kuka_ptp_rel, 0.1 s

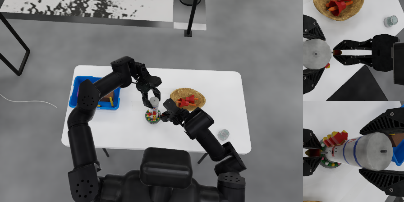R joints -29 -22 36 -123 -16 89 27, 447 -9 144, 30 47 -83, 84 -55 0, 16. L joints -98 25 -114 -62 42 -8 -76, 484 50 229, -28 -40 -87, -82 57 1, 56. Camera -26 35 1298, 44 3 -90, 9 -100 1

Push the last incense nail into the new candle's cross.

R: PTP_REL {A1 -0.23, A2 -0.21, A3 -0.01, A4 0.17, A5 -0.78, A6 -0.14, A7 -0.54}
R: GRIP(0.5)
L: GRIP(42.7)
